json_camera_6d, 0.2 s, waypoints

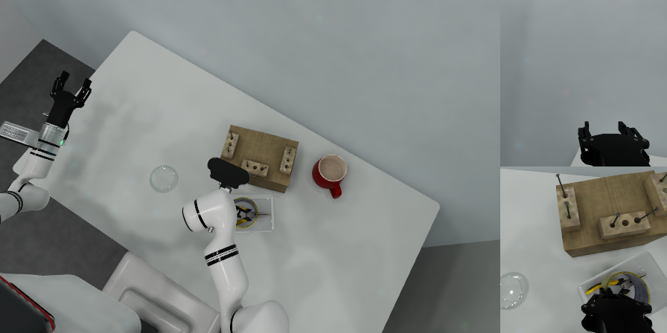R -56 111 933, 7 9 99, 91 39 -10, 6. L -473 -234 910, 33 -93 14, 94 32 -14, 62. Camera 986, 1 -28 -96
{"right": {"position": [-0.056, 0.111, 0.933], "rotation": [0.397, -0.916, 0.056, 0.915, 0.391, -0.103], "gripper": 0.006}, "left": {"position": [-0.473, -0.234, 0.910], "rotation": [-0.085, -0.173, -0.981, 0.939, 0.315, -0.137], "gripper": 0.062}}

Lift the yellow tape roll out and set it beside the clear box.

{"right": {"position": [-0.056, 0.109, 0.920], "rotation": [0.398, -0.915, 0.059, 0.914, 0.391, -0.104], "gripper": 0.000}, "left": {"position": [-0.473, -0.234, 0.910], "rotation": [-0.085, -0.173, -0.981, 0.939, 0.315, -0.137], "gripper": 0.062}}
